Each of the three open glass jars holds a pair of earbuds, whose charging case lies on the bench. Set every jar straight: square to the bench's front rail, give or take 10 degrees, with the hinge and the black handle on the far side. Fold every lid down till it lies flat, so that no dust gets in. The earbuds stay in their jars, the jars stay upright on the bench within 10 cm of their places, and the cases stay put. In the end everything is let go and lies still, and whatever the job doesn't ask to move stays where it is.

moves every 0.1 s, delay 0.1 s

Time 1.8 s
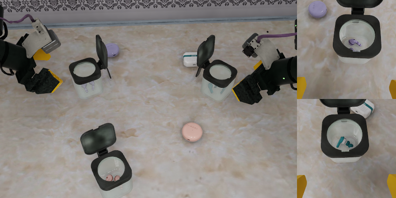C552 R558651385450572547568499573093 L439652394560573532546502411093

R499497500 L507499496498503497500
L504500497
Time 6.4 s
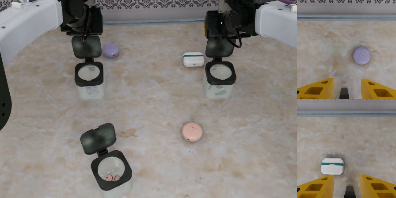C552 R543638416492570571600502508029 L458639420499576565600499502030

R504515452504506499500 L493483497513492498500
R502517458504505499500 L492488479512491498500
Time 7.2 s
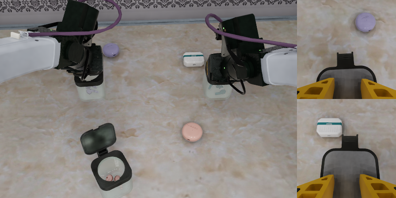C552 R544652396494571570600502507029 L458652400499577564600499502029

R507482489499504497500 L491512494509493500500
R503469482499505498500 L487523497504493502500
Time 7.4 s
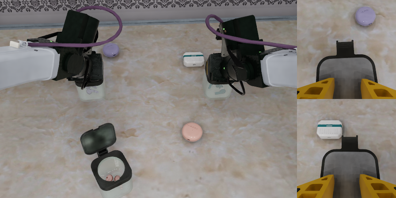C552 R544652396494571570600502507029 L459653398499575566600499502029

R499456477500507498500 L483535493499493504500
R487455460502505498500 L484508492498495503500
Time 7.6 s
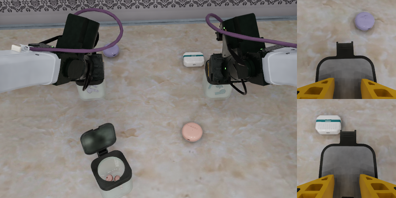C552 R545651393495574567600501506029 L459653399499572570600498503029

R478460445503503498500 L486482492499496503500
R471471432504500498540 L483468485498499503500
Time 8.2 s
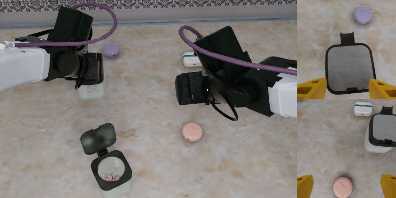C552 R525638365486573567598502519084 L456646392502575566600499498058

R469502435505501500500 L436482483505500501525
R463508440505500499500 L432487491505495502516
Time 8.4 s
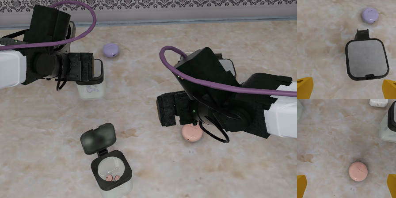C552 R519639356483573566597502523093 L450643389503575566600499497077

R457513444505499498500 L430488496506490502500
R455517445505498498500 L451487499506492502500
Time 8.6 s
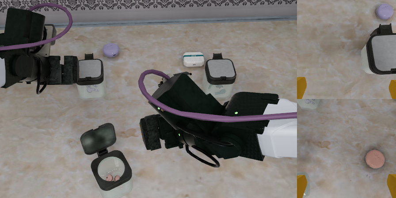C552 R508640342477574564595503531093 L437644386501576564600499500093

R453518446506497498500 L472487500507495502500
R451512451507495502500 L490485501507498501500
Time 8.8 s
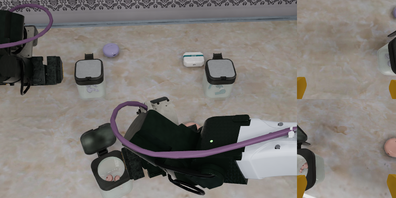C552 R500646330475576561593500538093 L429644385497577564600499505093

R449507457508495505500 L495485500507498501500
R465504474507498505500 L494484501507498501500
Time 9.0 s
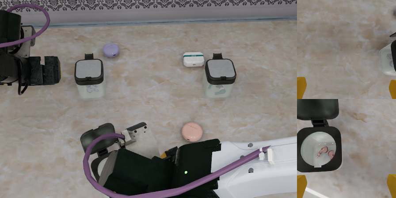C552 R493649322473576559590499543093 L428644385498577564600499505093

R478500486507500505500 L493485501508497502500
R491493499508503505500 L493485502507497502500
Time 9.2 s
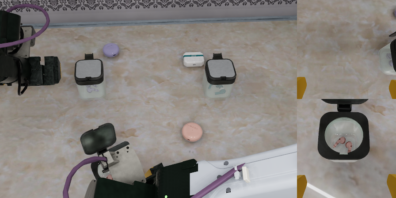C552 R486653313470577556587498549093 L428644385498577564600499505093

R495489504508504505500 L494489503506498501500
R496489505508504505500 L495493505504498501500
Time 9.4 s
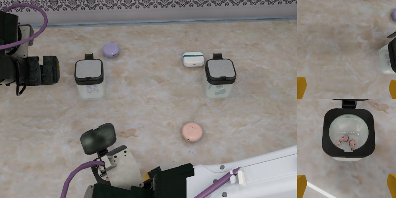C552 R486654312470577556587498550093 L428642384498575566600498505093

R496489505508504505500 L496497504503498502500
R496490505508504505500 L497499502
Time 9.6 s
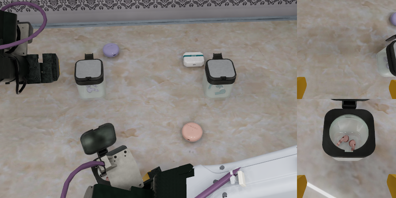C552 R486654312469577556587498549093 L428641385498573568600498505093

R496490505508504505500 L497500500
R498491506507504504500 L498501500
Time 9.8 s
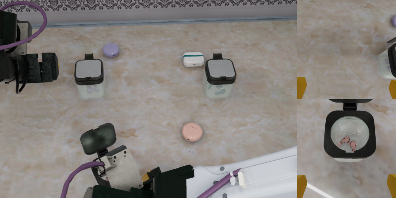C552 R485653312468575558587499549093 L427641385496573569600499506093

R500494506505503502500
R501496505504502501500
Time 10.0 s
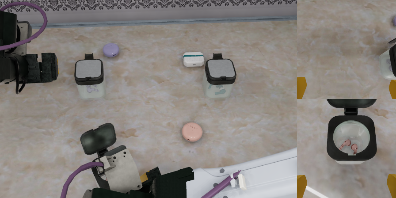C552 R484652313468573560588500548093 L427641385496572569600500506093

R501498503
hold
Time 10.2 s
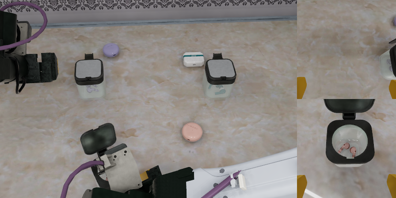C552 R484651314468571562589500547093 L427641385495572569600500506093

R502501500
R502502499
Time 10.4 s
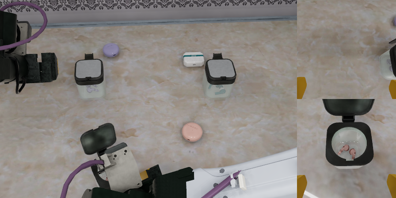C552 R484651314468571563589499546093 L427641385495572569600500506093

R502502499
R502502499
R502502499
R502502499
R502502499
R502502499
R498515502499496498500
R495528505498493496500
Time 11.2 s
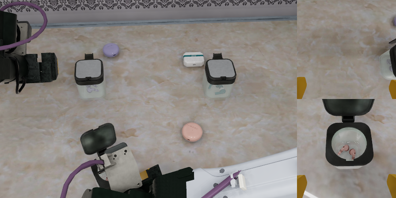C552 R484651314468571563589499546093 L427641385495572569600500506093

R493537515498494496500
R491541523497495496500
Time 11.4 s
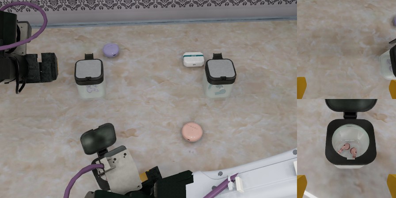C552 R484654314467571562587498549093 L427641385495572569600500506093

R483526532498499500500
R474511535499500505500
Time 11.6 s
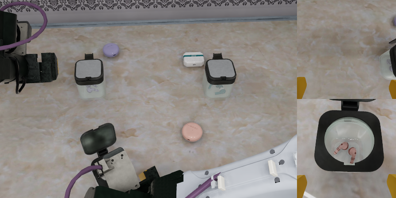C552 R483661318469573561587495550093 L427641385495572569600500506093

R473501530500500506500
R473494526500500507500
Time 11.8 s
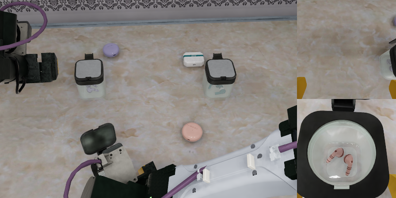C552 R482665323471573561587494548093 L427641385495572569600500506093

R487492516499504506468
R502493510499508504468
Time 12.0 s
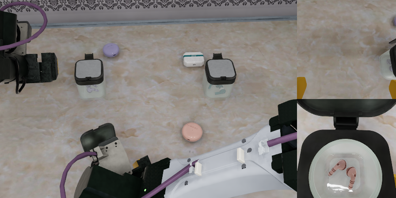C552 R479664326469572562588496548085 L427641385495572569600500506093

R511494508500521504483
R518492510502534504488
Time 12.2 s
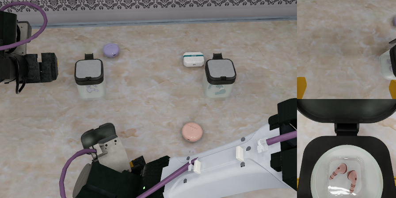C552 R479664327470572563589498545074 L427641385495572569600500506093

R511491508503538502488
R502491504504536500488
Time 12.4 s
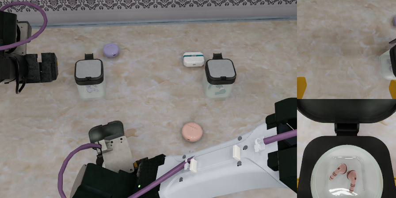C552 R481664327475572565593500536074 L427641385495572569600500506093

R496492502504528499490
R497493503504521497490
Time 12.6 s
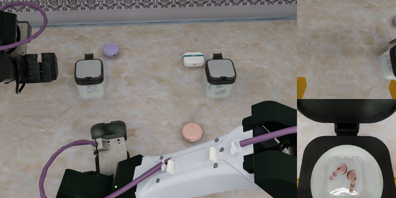C552 R479664328489572569599500516074 L427641385495572569600500506093

R506501504503514496490
R512508504502508495490
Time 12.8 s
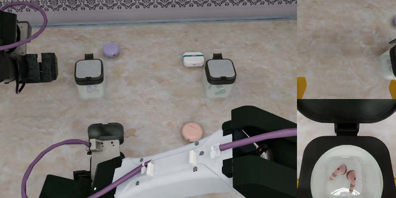C552 R476664327494572569600501508074 L427641385495572569600500506093

R513489504501503495520
R512469505500499494520
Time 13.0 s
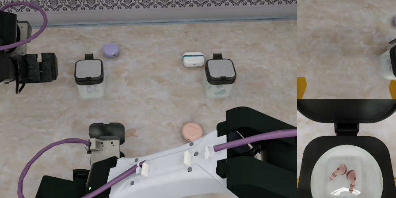C552 R476664328496571570600502505076 L427641385495572569600500506093

R513450505499497493515
R511432505499496495500
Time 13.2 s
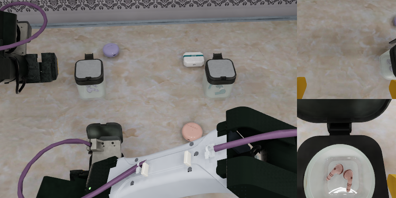C552 R478663327498572570600498505093 L427641385495572569600500506093

R505415511499495498500
R505411518498495498500
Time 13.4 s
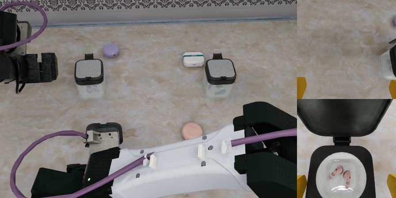C552 R477653328496571570600498508093 L427641385495572569600500506093

R504438533497497495460
R505466544496499491460
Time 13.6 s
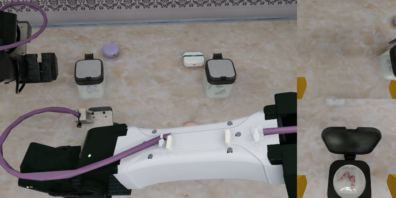C552 R474640331492570571599502510083 L427641385495572569600500506093

R504489550497501494460
R499503552498501497475
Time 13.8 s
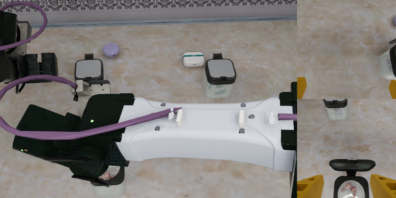C552 R474632338492570571600503509049 L427641385495572569600500506093

R503524538497502496484
R506534527497502497500
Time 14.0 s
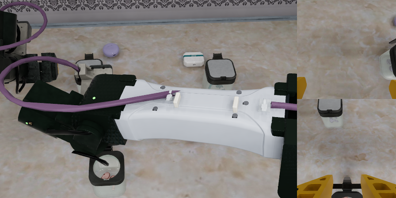C552 R475633346496570571600500506030 L427641385495572569600500506093

R504518505500504503500
R505504489503505508500
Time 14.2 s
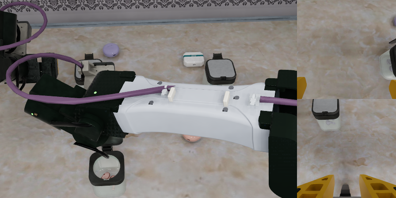C552 R476637350497571571600499505028 L427641385495572569600500506093

R508502473502505506500
R513510456499503501500
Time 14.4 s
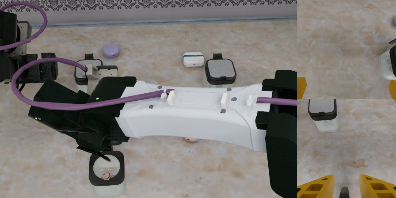C552 R476638349497568573600502502028 L427641385495572569600500506093

R511519448497501498500
R510528447496500497500
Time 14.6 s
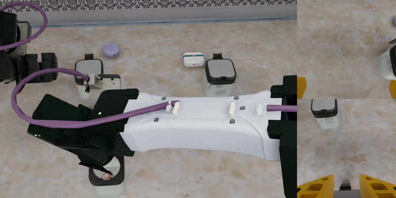C552 R476638343495567574600505502028 L427641385495572569600500506093

R507541455496500495500
R502547465497501495500
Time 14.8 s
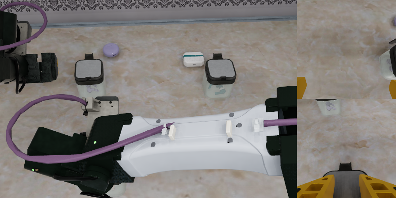C552 R476642335494568573600504504028 L427641385495572569600500506093

R502542478498501496500
R504541486498501496500
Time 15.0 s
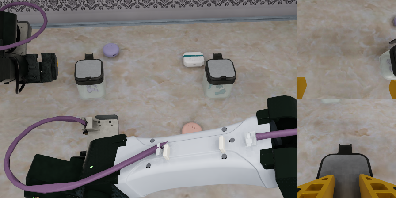C552 R476648327495569572600502506028 L427641385495572569600500506093

R510532495498502495500
R512528500497503495500
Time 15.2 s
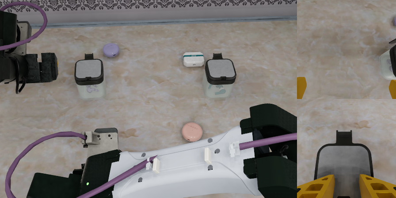C552 R477653326496569573600500506028 L427641385495572569600500506093

R513505499496503496500
R513482497495503497500
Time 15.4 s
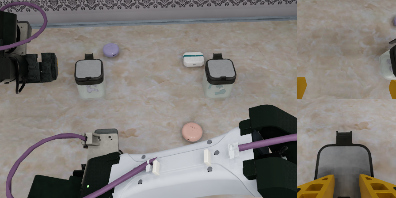C552 R477653326495568574600500506028 L427641385495572569600500506093

R512472489494504498500
R511462482495506500500
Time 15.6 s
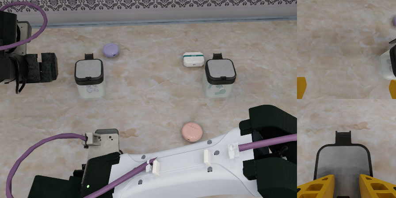C552 R477652325496568573600500505028 L427641385495572569600500506093

R505459474497502500540
R503461465497498499540
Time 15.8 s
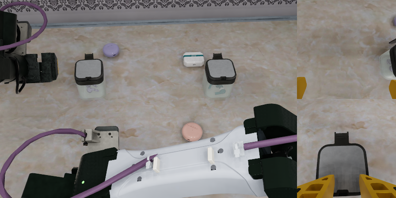C552 R477648323497569572600501503038 L427641385495572569600500506093

R507472473498498498540
R510479486498500497526
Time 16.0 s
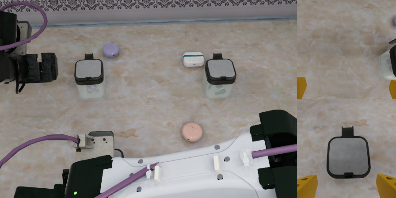C552 R476645319496569572600501505068 L427641385495572569600500506093

R513485498498502498516
R511485501498502499500
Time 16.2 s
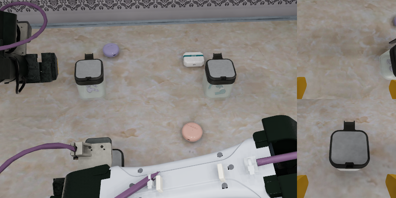C552 R476644315494570571600500508090 L427641385495572569600500506093

R509485502
R508485501
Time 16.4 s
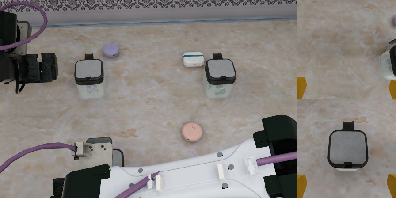C552 R476643315495570571600499507093 L427641385495572569600500506093

R507486502
R505490502
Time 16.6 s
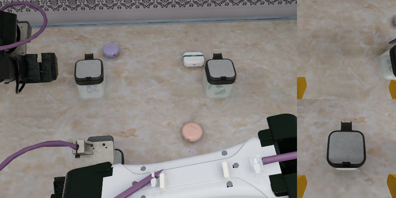C552 R477641314495570571600500507093 L427641385495572569600500506093

R505497502
R503501502
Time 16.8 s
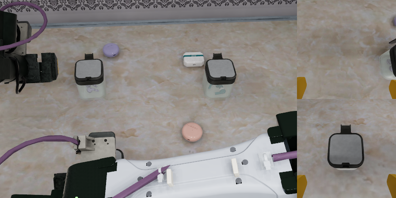C552 R477639315495571571600500506093 L427641385495572569600500506093

R501503501
R500502501
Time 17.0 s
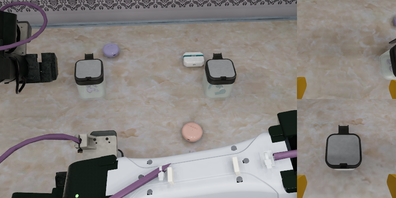C552 R478639315496571570600500506093 L427641385495572569600500506093

R499502500
R499502500
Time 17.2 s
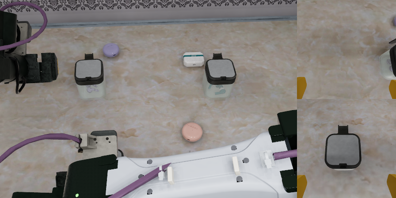C552 R478639315496571570600499506093 L427641385495572569600500506093

R499502500
hold
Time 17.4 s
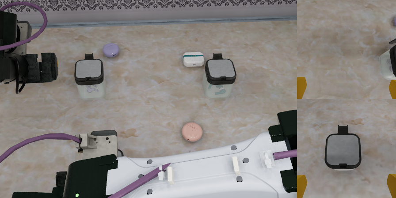C552 R478639315496571570600499506093 L427641385495572569600500506093

hold
hold
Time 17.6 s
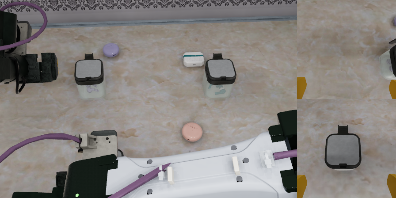C552 R478639315496571570600499506093 L427641385495572569600500506093

hold
hold
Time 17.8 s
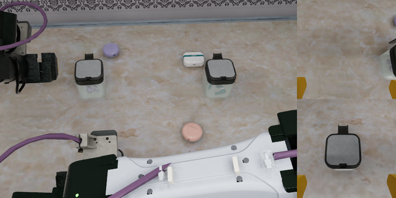C552 R478639315496571570600499506093 L427641385495572569600500506093

hold
hold
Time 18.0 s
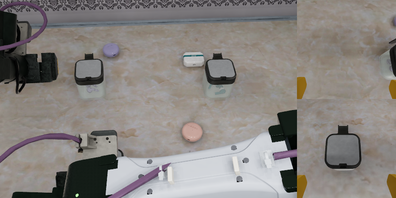C552 R478639315496571570600499506093 L427641385495572569600500506093

hold
hold
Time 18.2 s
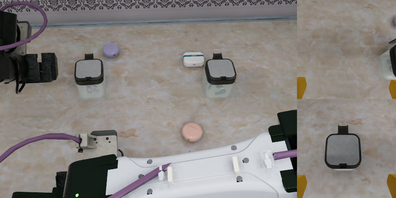C552 R478639315496571570600499506093 L427641385495572569600500506093

done
